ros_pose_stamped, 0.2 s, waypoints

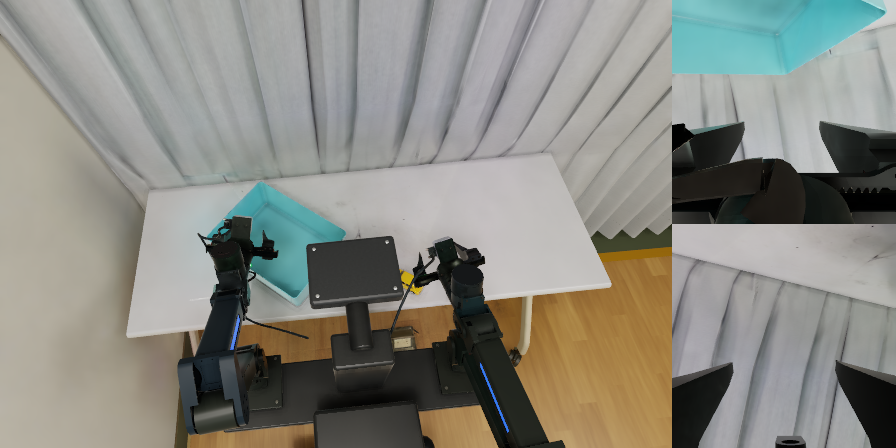R 244 -222 220, 91 8 -40, -17 97 -19, 84. L 335 256 225, 91 -4 -42, 12 98 16, 75. Camera -181 42 1135, 50 -2 -87, -7 -100 -2
right_pose: {position: {x: 0.2441, y: -0.2218, z: 0.2201}, orientation: {x: -0.125, y: 0.826, z: -0.034, w: 0.548}}
right_gripper: {position: 0.0844}
left_pose: {position: {x: 0.3354, y: 0.2561, z: 0.2253}, orientation: {x: 0.096, y: 0.837, z: 0.035, w: 0.537}}
left_gripper: {position: 0.0748}

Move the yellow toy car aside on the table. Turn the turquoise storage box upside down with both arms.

right_pose: {position: {x: 0.2436, y: -0.2099, z: 0.1947}, orientation: {x: -0.189, y: 0.866, z: -0.039, w: 0.461}}
left_pose: {position: {x: 0.3872, y: 0.2610, z: 0.2075}, orientation: {x: 0.156, y: 0.877, z: 0.029, w: 0.453}}
left_gripper: {position: 0.0680}
